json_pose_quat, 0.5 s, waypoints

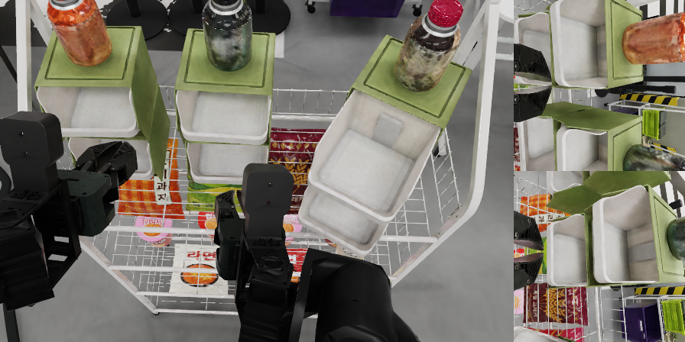R 504 49 157, 75 19 -63, 9 -98 -19, 5. L 548 217 213, 82 -9 -56, -8 -100 4, 5. Camera 234 7 775, 45 2 -89, 4 -100 0
{"right": {"position": [0.504, 0.049, 0.157], "rotation": [0.107, -0.904, 0.001, -0.414], "gripper": 0.005}, "left": {"position": [0.548, 0.217, 0.213], "rotation": [0.037, 0.882, -0.024, 0.468], "gripper": 0.005}}

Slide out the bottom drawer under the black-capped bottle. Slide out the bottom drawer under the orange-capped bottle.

{"right": {"position": [0.537, 0.068, 0.134], "rotation": [0.114, -0.910, -0.034, -0.397], "gripper": 0.004}, "left": {"position": [0.548, 0.257, 0.151], "rotation": [0.040, 0.909, -0.021, 0.414], "gripper": 0.004}}
